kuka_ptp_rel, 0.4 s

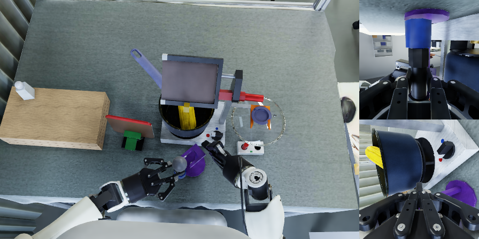R joints 7 -3 5 -108 15 33 45, 373 -106 123, 64 57 -51, -38 -34 -86, 0. L joints -6 20 -51 -81 106 18 -20, 303 -27 100, 45 -89 -6, 90 45 0, 26. Camera 122 -36 988, 36 1 -93, 4 -100 0

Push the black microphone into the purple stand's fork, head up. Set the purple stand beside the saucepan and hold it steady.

R: PTP_REL {A1 0.37, A2 0.44, A3 0.56, A4 -0.53, A5 0.33, A6 0.25, A7 -0.44}
L: PTP_REL {A1 -1.10, A2 -1.28, A3 -0.01, A4 1.18, A5 0.14, A6 0.20, A7 0.54}
L: GRIP(0.0)
